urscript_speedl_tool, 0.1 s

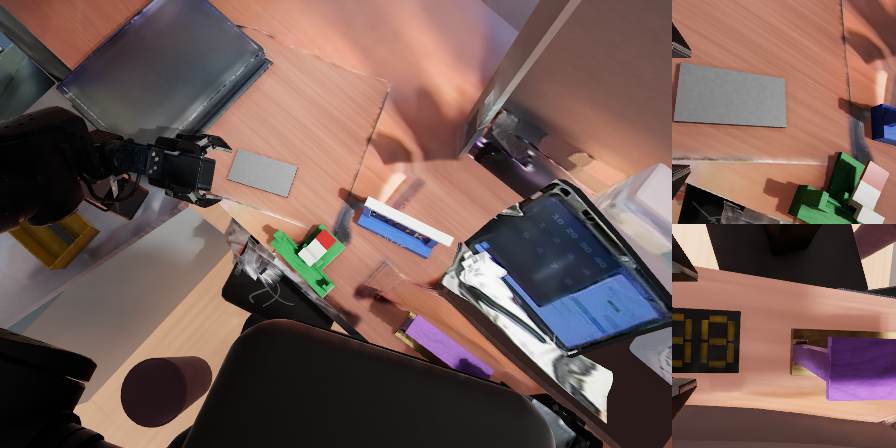R 290 796 -156, -21 96 15, 59 0 81, 71. L -199 795 251, 54 84 12, -22 28 -94, 77. Camera 853, 0 98 20, 100 0 0

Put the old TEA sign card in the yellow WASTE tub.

speedl(in_tool([0.000, 0.000, 0.000, 0.00, 0.00, 0.00]), a=5) # right
rq_move(83) # right
speedl(in_tool([-0.065, -0.019, 0.011, -0.86, -0.04, -0.51]), a=5) # left
rq_move(69) # left
